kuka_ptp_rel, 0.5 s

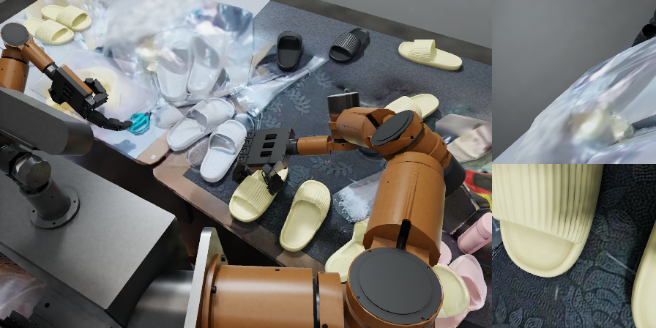R joints -10 72 135 44 -143 -54 47, 402 -129 53, -7 -33 -94, -43 -84 32, 78, tips -90 -62 158, -135 -160 146, -103 -172 149, -37 -90 43, -19 -109 35. L joints -72 -54 -153 95 -108 -125 -17, 436 505 121, 94 0 -35, 0 -100 1, 151, tips -94 46 167, -183 208 115, -159 231 111, -37 91 42, -19 109 34. Camera -188 -390 1039, 52 28 -81, 48 -88 0

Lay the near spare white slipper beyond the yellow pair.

R: PTP_REL {A1 0.85, A2 -1.17, A3 -0.36, A4 1.70, A5 0.30, A6 -0.01, A7 -0.56}
R: GRIP(123.5)
R: SET_thumb({thumb_x -4.3, thumb_y 6.4, thumb_z 4.4})
R: SET_index({index_x -25.1, index_y -27.5, index_z -6.3})
R: SET_middle({middle_x -33.1, middle_y -37.3, middle_z -12.8})
